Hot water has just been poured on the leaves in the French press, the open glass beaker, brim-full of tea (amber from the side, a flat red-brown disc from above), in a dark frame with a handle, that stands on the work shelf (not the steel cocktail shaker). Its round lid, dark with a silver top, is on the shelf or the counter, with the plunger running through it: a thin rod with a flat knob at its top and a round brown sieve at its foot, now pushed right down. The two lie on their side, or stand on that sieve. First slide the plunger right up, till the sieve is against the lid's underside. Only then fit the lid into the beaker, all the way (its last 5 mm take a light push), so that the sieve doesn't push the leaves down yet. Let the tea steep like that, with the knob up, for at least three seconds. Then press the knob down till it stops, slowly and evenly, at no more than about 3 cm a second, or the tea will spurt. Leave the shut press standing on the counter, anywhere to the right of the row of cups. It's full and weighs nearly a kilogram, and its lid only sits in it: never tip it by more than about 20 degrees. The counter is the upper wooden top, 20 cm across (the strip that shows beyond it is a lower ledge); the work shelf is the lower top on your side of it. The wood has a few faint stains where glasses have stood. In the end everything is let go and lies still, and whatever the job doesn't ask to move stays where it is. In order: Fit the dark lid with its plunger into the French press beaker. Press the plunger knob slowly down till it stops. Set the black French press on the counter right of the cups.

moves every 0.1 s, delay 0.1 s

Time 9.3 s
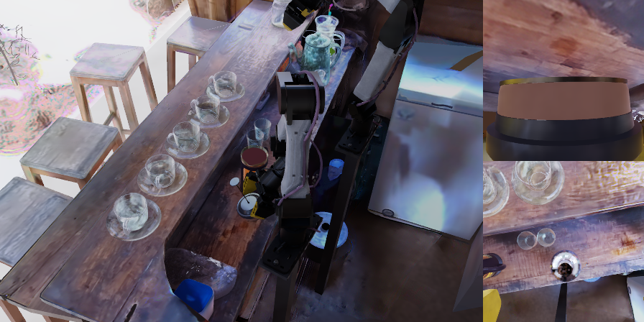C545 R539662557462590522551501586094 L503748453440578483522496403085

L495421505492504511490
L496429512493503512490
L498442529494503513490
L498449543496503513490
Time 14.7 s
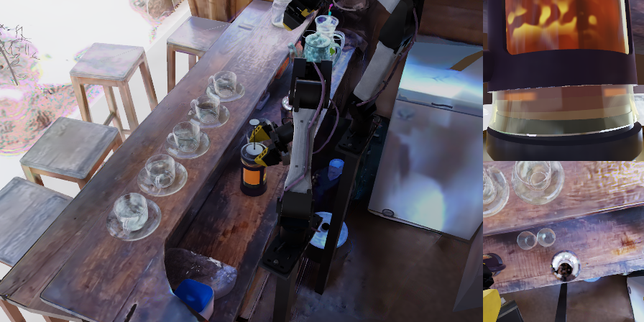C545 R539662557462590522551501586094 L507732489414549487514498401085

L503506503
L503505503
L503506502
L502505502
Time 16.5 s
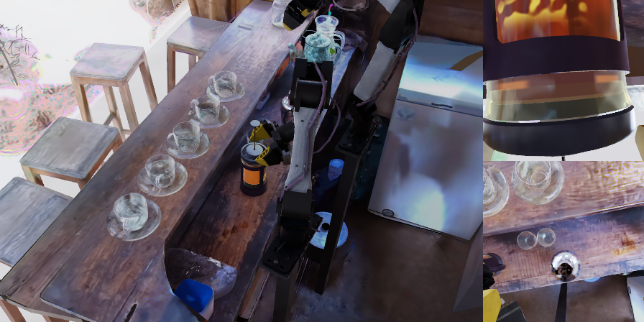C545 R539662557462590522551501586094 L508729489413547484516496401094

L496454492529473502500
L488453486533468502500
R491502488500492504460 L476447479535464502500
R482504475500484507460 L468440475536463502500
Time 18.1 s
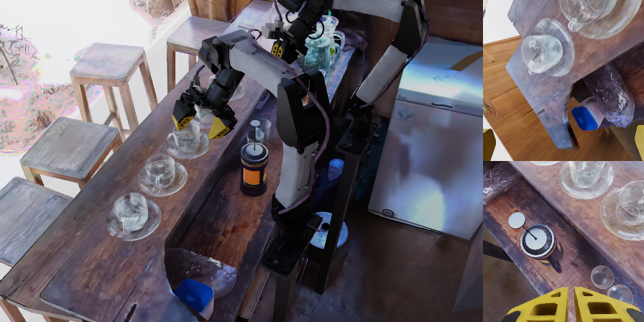C545 R521679519445574462451507587004 L469680448450582472570558541094

R466518437496471514500 L494491453541470501500
R468519436495472513500 L499487453540471501500
R474519443496471513500 L501475453538473501500
R480518449496470513500 L501466455537474502500
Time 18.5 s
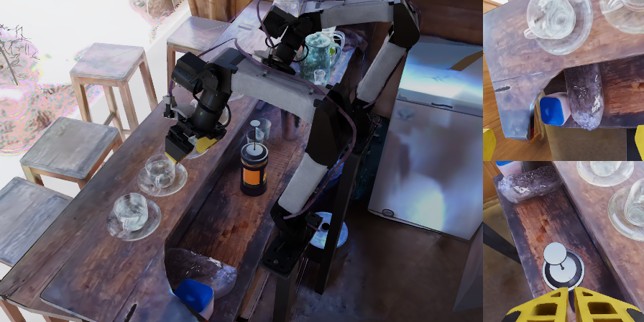C545 R513688499453569444426505567004 L467679426459590484546535582094

R487513468497478510500 L500452459533477503500
R494511480497484507500 L498440463529481505500
R500505490497491504500 L493441470520486508500
R502501492497495501500 L490450474514489508500
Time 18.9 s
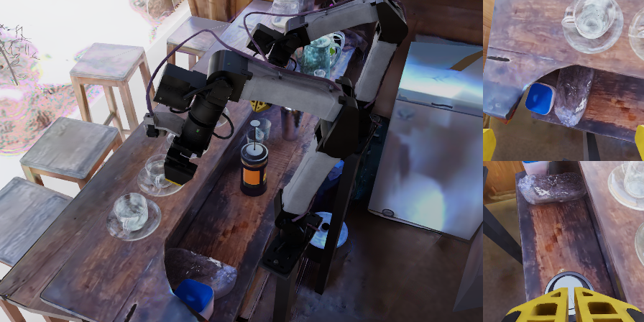C545 R509694490461566436415500552004 L465665407459591497512508599094

R503500493497496500500 L495471490508496505500
R503500493497497500500 L499483500505501504500
R503500493497497500500 L503491506503503503500
R503500493497497500500 L502491505502503504500
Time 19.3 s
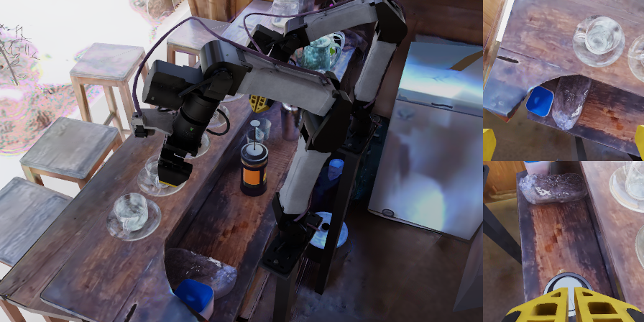C545 R508695490461565435414500551004 L463658401458591501504501600094

R503499493497497500500 L500489504501502505500
R502499494497497500500 L498489503501502506500
R502499496497498500500 L498489502500501506500
R501500498 L499491501500501505500
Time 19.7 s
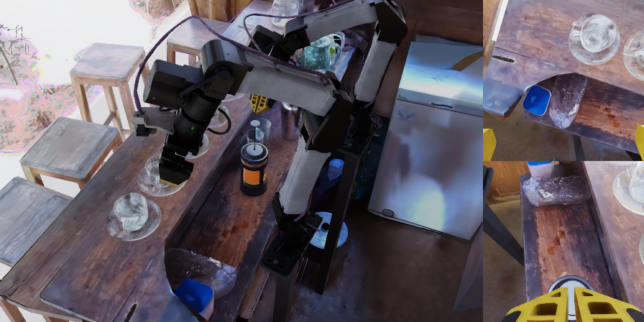C545 R509694489462564433413500550004 L464657402458591503505499600094

L499493500500500504500
L499494500500500504500
L498496500
L498499499
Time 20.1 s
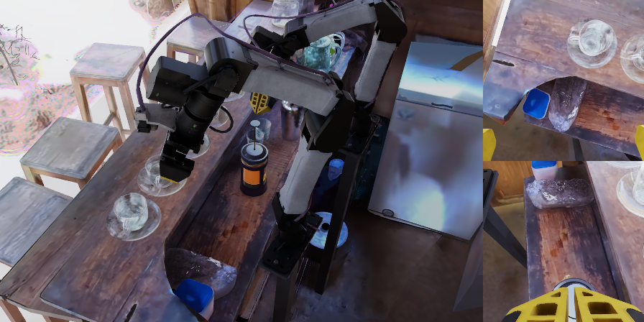C545 R509694488463563432413501549004 L464656403455589504506499600094

L498500499
L499501499
hold
hold
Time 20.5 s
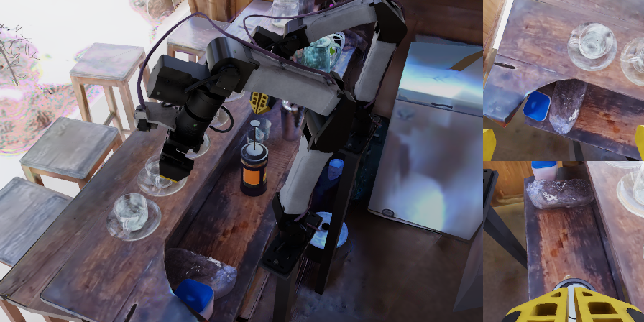C545 R509694488463563432413501549004 L463655402454589504506499600094

R492508499501501501500
R485517498501501503500
R486523497
R491524496501501501500
R494515498
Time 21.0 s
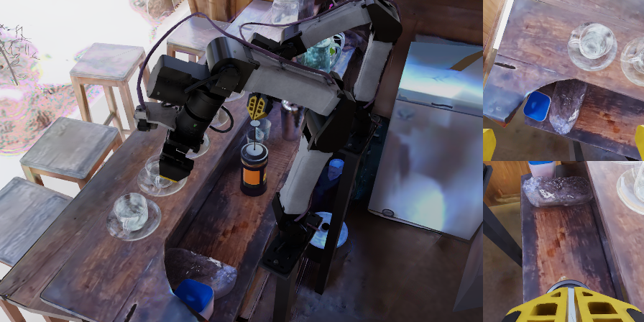C545 R507700487463563431412501548004 L463655402454589504506499600094

R495508499501501501500
R496506500
R498508500
R500509500
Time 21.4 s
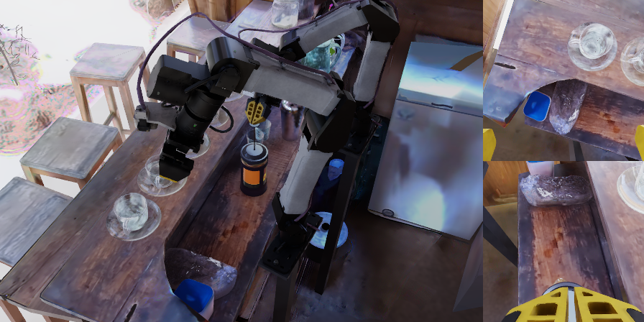C545 R506703487462562431412499547004 L463655402454589504506499600094

R500510500
R500510500
R500510500
R500510500
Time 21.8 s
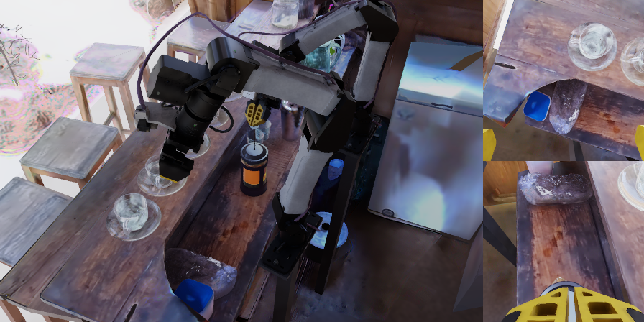C545 R506705487462562431412499547004 L463655402454589504506499600094

R500510500
R500510500
R500510500
R500510500
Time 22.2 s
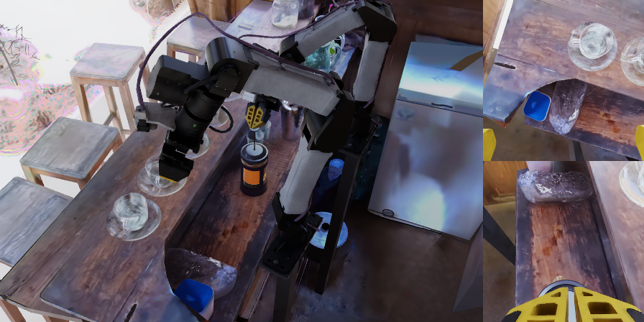C545 R506707487462562431412499547004 L463655402454589504506499600094

R500510500
R500510500
R501510500
R501510500
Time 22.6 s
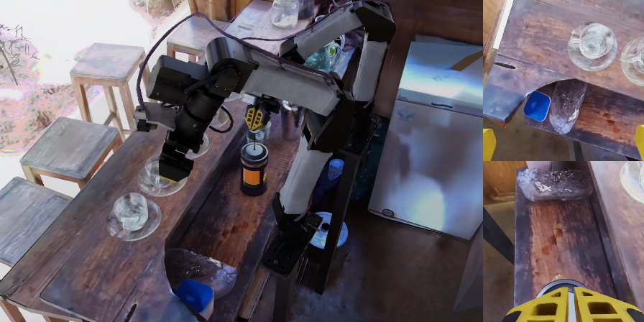C545 R506709487462562431412498547004 L463655402454589504506499600094

R501510500
R501511500501501497500
R501511500501501497500
R501511500
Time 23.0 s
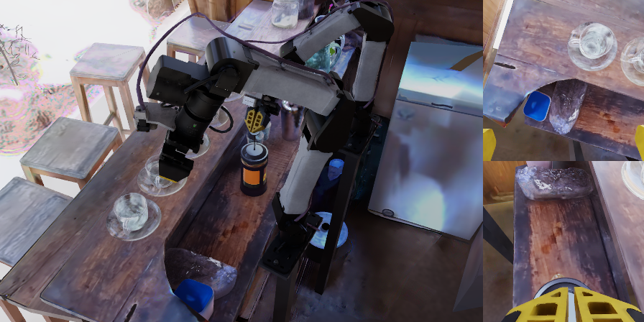C545 R506711487462562431412499547004 L463655402454589504506499600094

R501511500
R501511500
R501511500
R502510500
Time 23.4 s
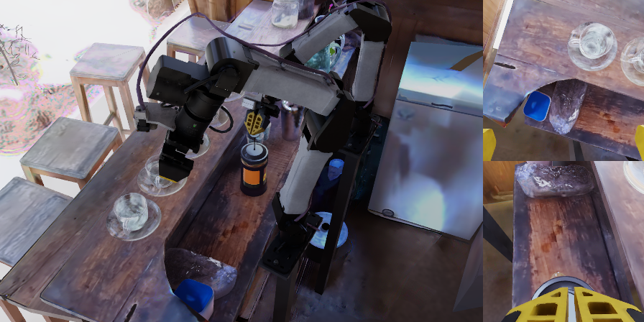C545 R506713487462562431412499547004 L463655402454589504506499600094

R502510500
R501510501
R501511501
R501511501
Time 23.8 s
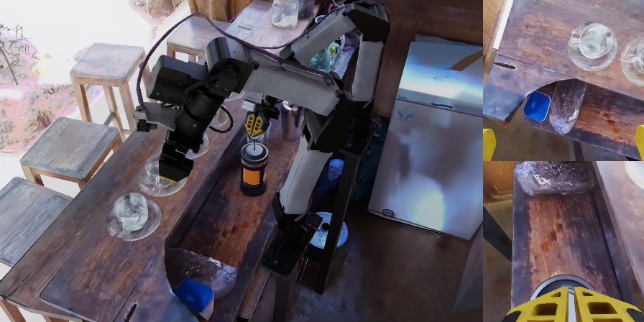C545 R506715487462562431412499547004 L463655402454589504506499600094

R501511501
R501511501
R501511501
R501511501
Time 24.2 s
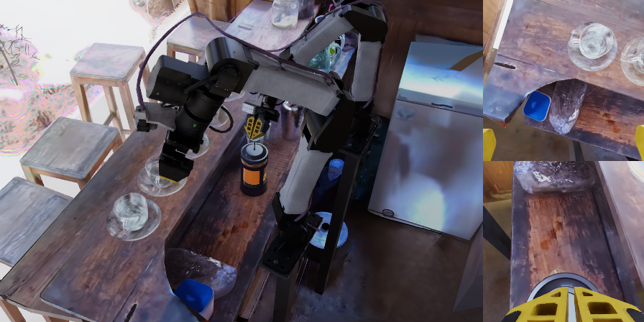C545 R506717487463562431412499547004 L463655402454589504506499600094

R501510501
R501510501
R501510501
R501511501
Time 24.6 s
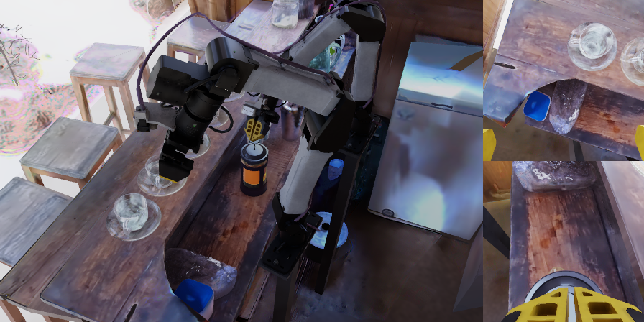C545 R506719487463562431412499547004 L463655402454589504506499600094

R501511501
R501511501
R501510501
R501510501
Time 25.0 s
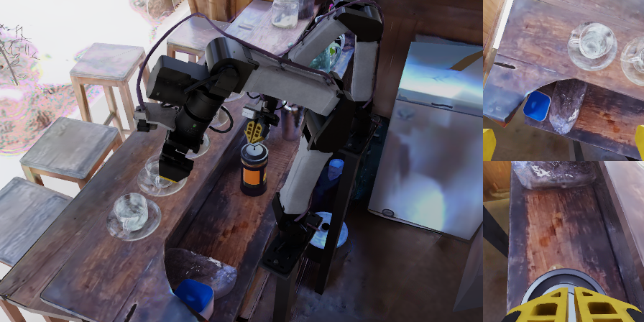C545 R506721487462562431412499547004 L463655402454589504506499600094

R502512501
R504514502501502497500
R506517502502502495500
R506517503502503494500
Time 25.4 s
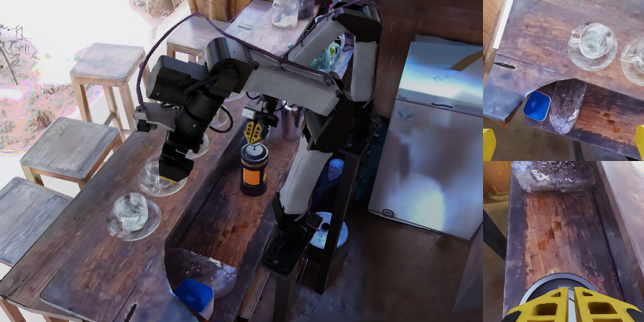C545 R505721486461560430412497547003 L463655402454589504506499600094

R506517503503503493500
R507517504503503493500
R507517504504503492500
R507517504504503492500
